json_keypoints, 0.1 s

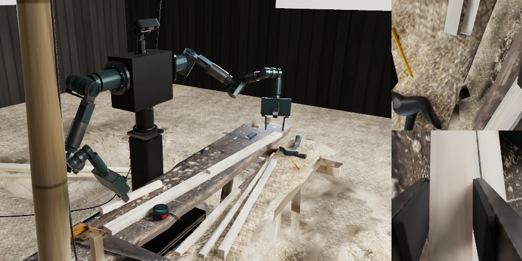R 331 -517 84, 10 47 -88, 98 -19 1, 23. L 631 298 203, 9 -21 -97, -93 -37 -1, 79. Camera 1331 -1483 870, -52 78 -34, 83 56 0
{"right": {"points": [319.0, -572.9, 189.9, 309.8, -512.9, 84.1, 352.1, -520.9, 84.7]}, "left": {"points": [620.0, 323.2, 319.8, 584.6, 279.5, 202.7, 676.9, 316.5, 203.2]}}

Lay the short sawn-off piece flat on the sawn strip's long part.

{"right": {"points": [365.1, -580.8, 178.9, 373.7, -519.1, 75.9, 393.0, -524.2, 76.3]}, "left": {"points": [620.6, 326.9, 317.1, 584.8, 283.4, 200.0, 676.9, 321.1, 200.2]}}
